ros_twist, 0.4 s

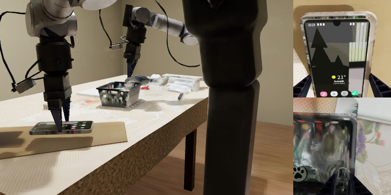R 459 -173 122, 25 7 -97, 25 -97 -1, 23. L 341 363 53, 0 0 -100, 55 -83 0, 84. Camera -216 866 294, 47 -85 -22, -87 -49 0

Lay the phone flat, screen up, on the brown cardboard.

right_twist: {linear: {x: 0.004, y: 0.107, z: -0.098}, angular: {x: -0.01, y: -0.01, z: 0.00}}
right_gripper: {position: 0.015}
left_twist: {linear: {x: 0.011, y: 0.029, z: -0.073}, angular: {x: 0.01, y: 0.00, z: 0.10}}
left_gripper: {position: 0.060}
